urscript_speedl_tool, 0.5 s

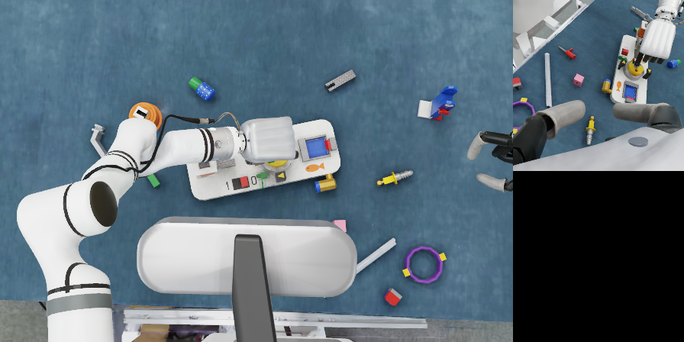R 347 831 135, -78 59 -21, -41 -23 88, 25, tips -1 94 124, -16 117 151, -14 79 81, -30 80 71, -46 83 61. L 28 1052 188, 5 97 -24, 98 0 20, 24, tips 0 91 123, 21 115 146, 18 80 82, 34 81 71, 54 79 71. Camera 1120, 0 99 15, 100 0 0

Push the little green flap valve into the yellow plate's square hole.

speedl(in_tool([0.000, 0.000, 0.000, 0.00, 0.00, 0.00]), a=5) # right
rq_move(176) # right
set_thumb([0.000, 0.000, 0.000]) # right
set_index([0.000, 0.000, 0.000]) # right
set_middle([0.000, 0.000, 0.000]) # right
set_ring([0.000, 0.000, 0.000]) # right
set_little([0.000, 0.000, 0.000]) # right
speedl(in_tool([-0.040, -0.089, -0.110, 0.00, 0.00, 0.00]), a=5) # left
rq_move(174) # left
set_thumb([0.000, 0.000, 0.000]) # left
set_index([0.000, 0.000, 0.000]) # left
set_middle([0.000, 0.000, 0.000]) # left
set_ring([0.000, 0.000, 0.000]) # left
set_little([0.000, 0.000, 0.000]) # left
